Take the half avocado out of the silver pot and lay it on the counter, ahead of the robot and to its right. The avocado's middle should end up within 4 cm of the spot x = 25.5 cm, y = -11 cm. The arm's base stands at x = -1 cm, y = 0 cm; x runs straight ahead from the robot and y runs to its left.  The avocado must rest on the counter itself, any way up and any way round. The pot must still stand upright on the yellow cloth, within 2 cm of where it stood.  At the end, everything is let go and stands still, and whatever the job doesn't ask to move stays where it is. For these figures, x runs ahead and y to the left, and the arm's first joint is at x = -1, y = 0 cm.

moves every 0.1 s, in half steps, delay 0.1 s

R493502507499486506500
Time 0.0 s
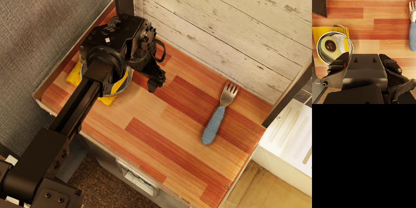C570 R492662319504600506417500556052

R484504520499470510500
R478508524499466512500
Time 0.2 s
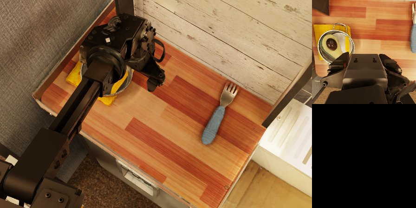C570 R491662320501600506413498550052

R475510529499466514500
R471512531497464514500
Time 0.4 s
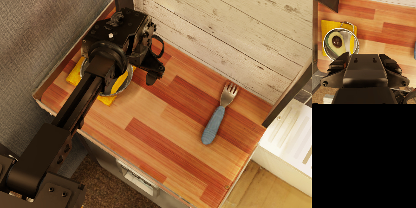C570 R490662322496600507408494540052

R469512535497464512500
R465516533497464514500
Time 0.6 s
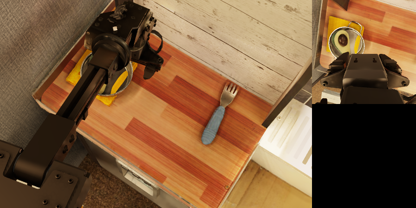C570 R488663325491599506405490528052

R465516533497464514500
R467516529497464512500
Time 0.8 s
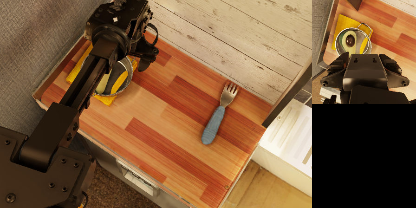C570 R485664328486599504402486516052

R468516527497464512500
R470518523497464514500
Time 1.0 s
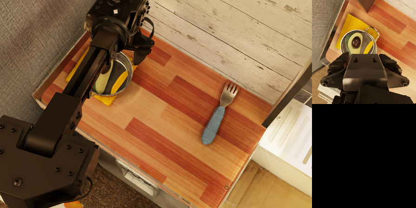C570 R483664330482598501402482503052

R472518521497462514500
R477520516497464514500
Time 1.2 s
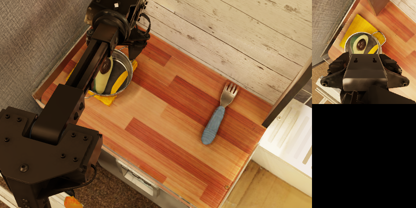C570 R481666332477597498403477490052

R479522512497464512500
R487516507497478508500
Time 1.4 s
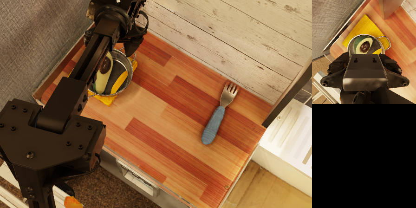C570 R479667333474596494406473478052

R488514505498494504500
R488516503
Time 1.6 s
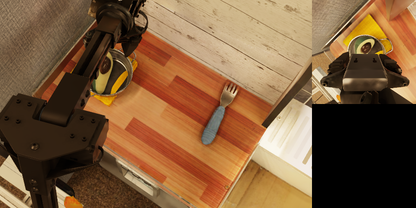C570 R479668333472596492408471473052

R486518503
R486520503
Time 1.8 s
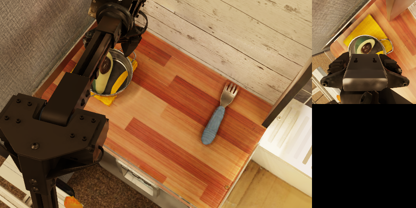C570 R478668333472596492408471473052

R486522501
R488518501
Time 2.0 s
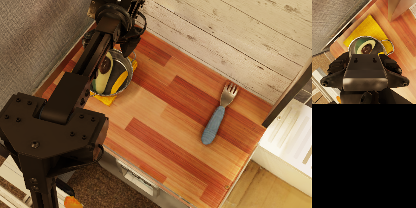C570 R478670333472596492408471473052

R490512503
R492508505
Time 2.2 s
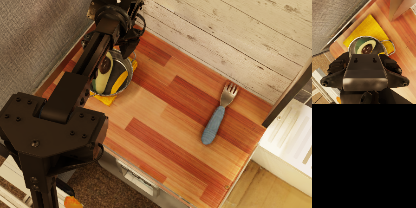C570 R478670333472596492408470473052

R492508503
R492510503
R490508503
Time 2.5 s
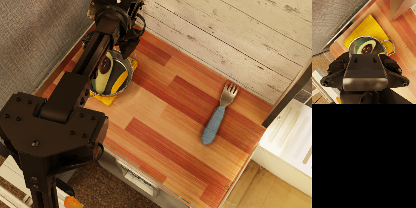C570 R478671333471595492408470473052

R494506503
R496504502
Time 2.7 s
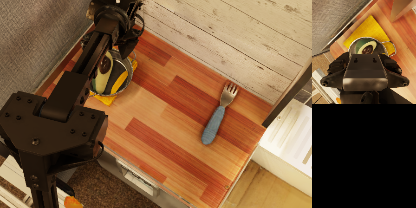C570 R477671334471595492409470473052

hold
hold
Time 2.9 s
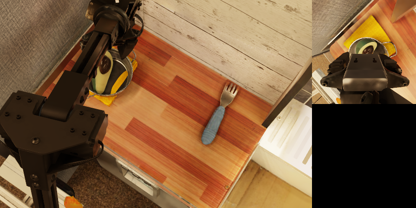C570 R477671334471595491409470473052

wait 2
R498516498
R496530496
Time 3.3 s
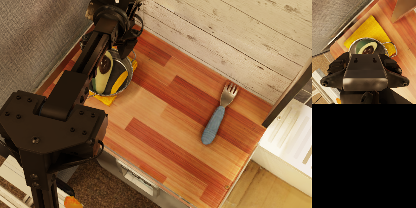C570 R477672334471595492409470472052

R495524494
R493520495
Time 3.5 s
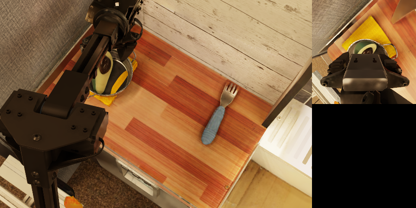C570 R476675334471595492409470472052

R494520497
R493520495
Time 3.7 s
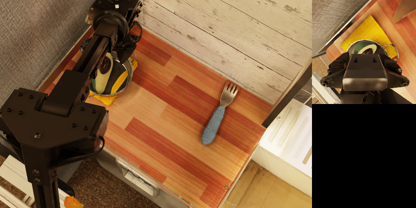C570 R476677334471595492409470472052

R496518496
R496516496
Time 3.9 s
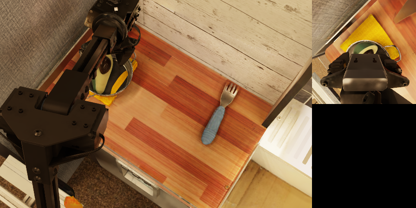C570 R475678333471595492409470472052

R496516496
R494514497
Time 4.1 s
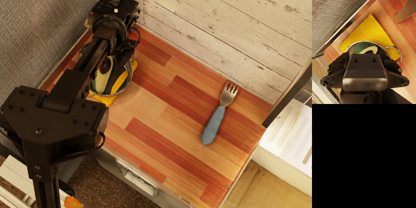C570 R475680333471595492409470472052

R496514498
R496508498
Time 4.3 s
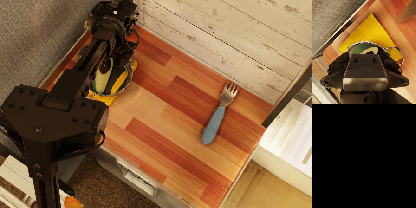C570 R474681333471595492409470472052

R500504498
hold
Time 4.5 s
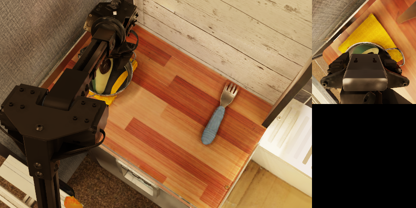C570 R474682333471595492409470472052

hold
R500500500500500500494
R500500500500500500494
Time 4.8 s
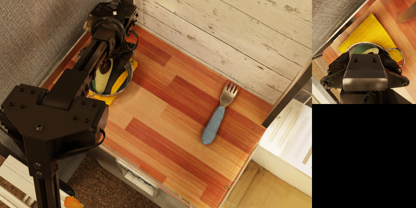C570 R474682333471595492409470472051

R500502498498500500488
R500500500500500500488
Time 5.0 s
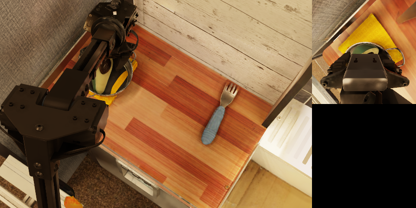C570 R474682333471595492409470472045

R500500500500500500488
R500500500500500500488
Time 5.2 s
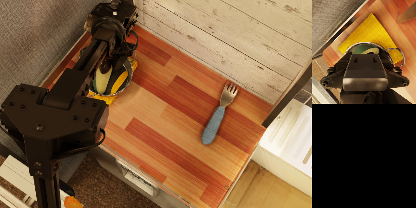C570 R474682333471595491409470472038

R500500498500500500488
R500500500500500500488
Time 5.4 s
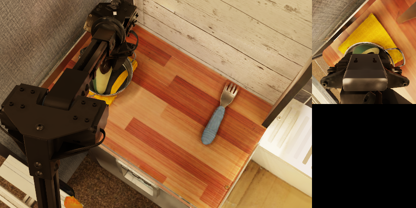C570 R474682333471595491409470472035

R500498500500500500494
R500500498500500500494
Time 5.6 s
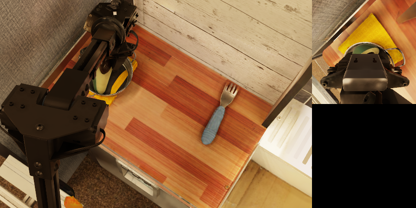C570 R474682333471595491409470472035

R512488503500500498494
R521474508502502498504
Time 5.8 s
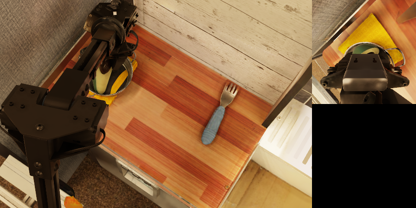C570 R474682333471595491409470472035

R523462512
R523454514500504498500
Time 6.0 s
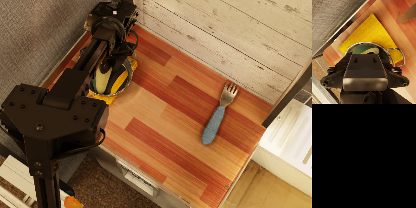C570 R474681333471595491409469472035

R525446506
R524436498
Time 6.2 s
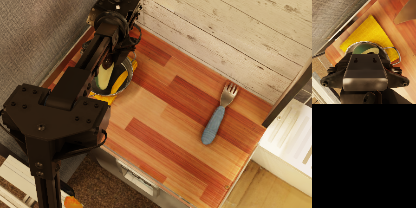C570 R476678334470595490409468472035

R518454498
R514478503504504498500
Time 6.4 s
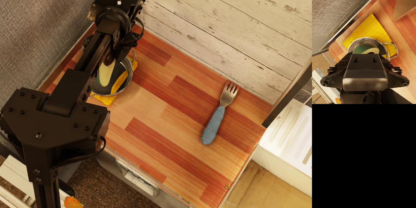C570 R477673333470595490409469472035

R510490501
R508490501
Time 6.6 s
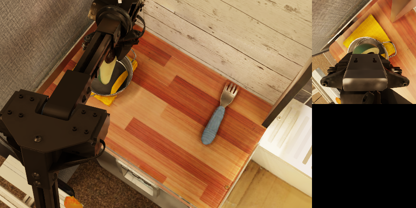C570 R477672333470595491409469472035

R508492499
R508492499
R506492499
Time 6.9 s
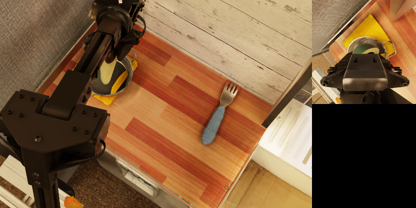C570 R478672333470595491409469473035

R504494502
R502496502
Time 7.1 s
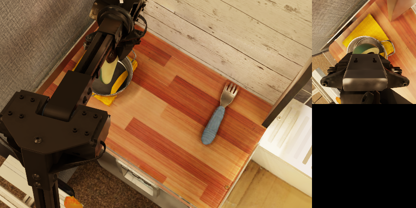C570 R478671333471595491409469473035

hold
hold
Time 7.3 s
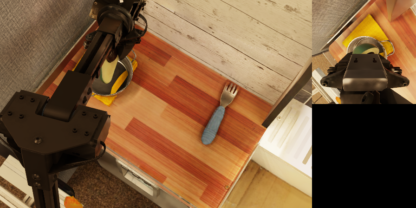C570 R478671334471595491409470473035

hold
R520496478499500494500
R540494454499498490500
R531494467
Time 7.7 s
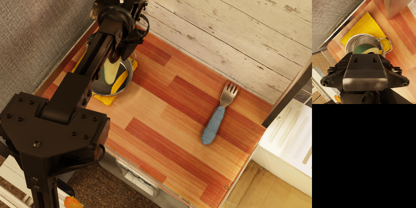C570 R481670331474596491408472473035

R531498467502500496500
R542500454501500494500
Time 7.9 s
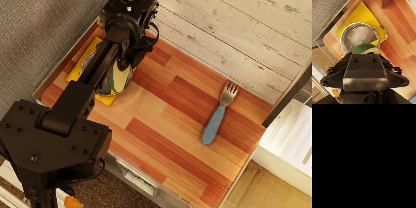C570 R484669327475596490407474474035

R547500449501502494500
R549500449501502494500
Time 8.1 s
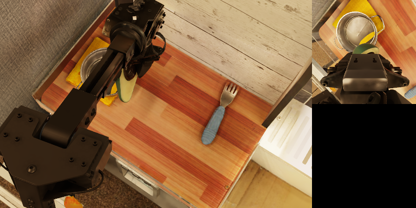C570 R488669323477597490407475474035

R549502447501500492500
R547502449501500492500
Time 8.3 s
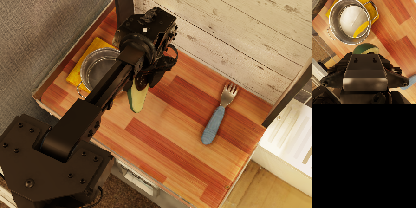C570 R493669318480597490406478473035

R547504449501500494500
R549508445501500492500
